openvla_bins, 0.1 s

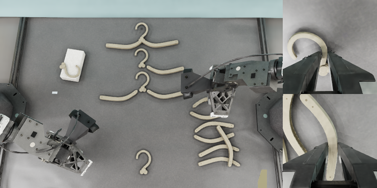R 230 13 811, 3 28 96, 6 -96 28, 11. L -213 188 781, -1 28 96, 82 55 -16, 7. Camera 818, 0 -28 -96

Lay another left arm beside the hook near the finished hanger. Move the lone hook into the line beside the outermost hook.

116 124 128 128 136 157 0 128 126 122 128 128 128 0
